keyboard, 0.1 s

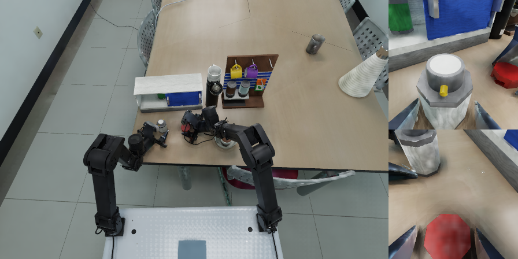R -59 907 534, -76 58 29, 36 0 93, 63. L -184 901 526, 51 23 83, 85 0 -52, 62. Camera 921, -2 87 50, 100 2 0

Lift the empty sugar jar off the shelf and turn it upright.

R> d11 r11 s3 e1 L> a3 r10 s14 e1
